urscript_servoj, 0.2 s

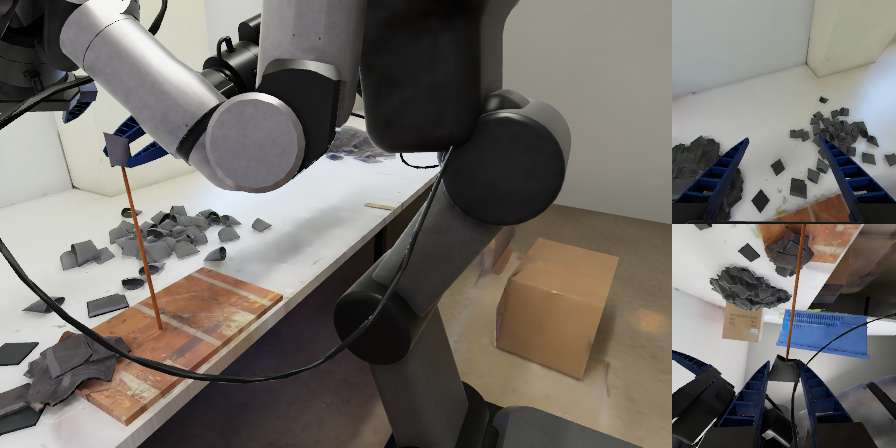R joints -47 -10 69 -101 -25 30 91, 226 311 248, 12 92 -38, -98 7 -16, 40. L joints -8 15 31 -127 -137 -83 -62, 441 311 264, 79 -23 -57, -30 -95 -3, 102. Camera -209 598 352, 44 -81 -39, -88 -48 0
servoj([-0.8153, -0.1821, 1.2017, -1.7696, -0.4434, 0.5305, 1.5957]) # right
rq_move(155) # right
servoj([-0.1319, 0.2637, 0.5458, -2.2162, -2.3903, -1.4515, -1.0800]) # left
rq_move(0) # left

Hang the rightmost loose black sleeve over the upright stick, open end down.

servoj([-0.8370, -0.1922, 1.2328, -1.7560, -0.4108, 0.5008, 1.6535]) # right
rq_move(255) # right
